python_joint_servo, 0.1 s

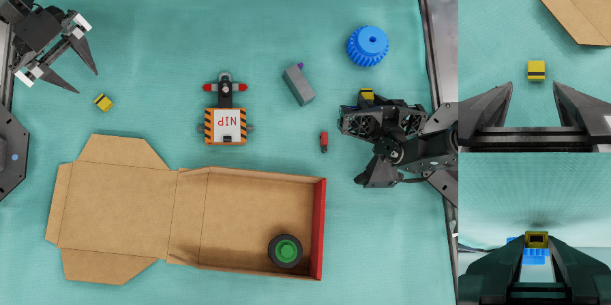R joints 11 8 66 -66 50 -20, 117 -285 22, 72 1 -69, -1 100 0, 23. L joints 68 4 51 -48 63 143, 141 266 66, -46 -53 -71, -75 66 -1, 43. Camera -160 13 786, 22 -2 -98, -1 -100 2
right.servo_j([0.191, 0.134, 1.160, -1.147, 0.871, -0.356])
right.gripper.move(0.023)
left.servo_j([1.193, 0.062, 0.894, -0.836, 1.102, 2.500])
left.gripper.move(0.043)

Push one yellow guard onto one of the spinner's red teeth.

right.servo_j([0.186, 0.145, 1.154, -1.145, 0.875, -0.355])
right.gripper.move(0.042)
left.gripper.move(0.044)
